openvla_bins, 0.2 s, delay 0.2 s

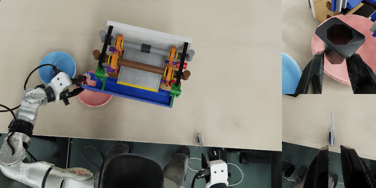R 209 200 855, -14 -70 70, 99 -15 4, 16. L -203 -32 903, 74 -30 60, 51 83 -21, 28. Camera 940, 0 -26 -97

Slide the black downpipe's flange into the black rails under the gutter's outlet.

128 128 128 128 128 128 49 128 128 128 128 128 128 44
